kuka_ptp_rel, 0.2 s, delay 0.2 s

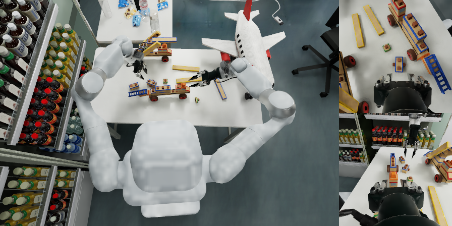R joints 35 36 -93 70 71 18 -67, 515 -180 157, -2 86 -50, 100 2 0, 41. L joints -41 -75 106 -48 -50 -11 69, 620 104 90, -11 -25 -96, -90 44 -1, 47. Camera -27 -25 1216, 32 -1 -95, -6 -100 -1

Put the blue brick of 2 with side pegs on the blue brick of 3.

R: GRIP(41.1)
L: PTP_REL {A1 1.04, A2 -0.26, A3 -1.27, A4 0.72, A5 1.94, A6 -0.07, A7 0.17}
L: GRIP(47.0)
